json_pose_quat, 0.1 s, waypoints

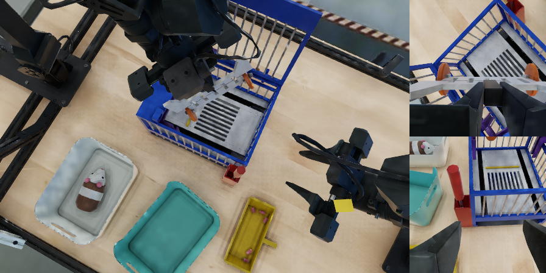R 10 -119 203, 2 76 -65, 100 -1 1, 52. L 58 88 256, 6 -47 -88, -74 57 -36, 14. Camera -119 -3 732, 20 10 -97, 45 -89 0
{"right": {"position": [0.010, -0.119, 0.203], "rotation": [0.291, -0.642, -0.641, -0.303], "gripper": 0.052}, "left": {"position": [0.058, 0.088, 0.256], "rotation": [0.072, 0.398, -0.884, 0.234], "gripper": 0.014}}

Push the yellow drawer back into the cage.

{"right": {"position": [-0.031, -0.133, 0.155], "rotation": [0.307, -0.632, -0.647, -0.294], "gripper": 0.042}, "left": {"position": [0.064, 0.102, 0.255], "rotation": [0.094, 0.552, -0.810, 0.175], "gripper": 0.000}}
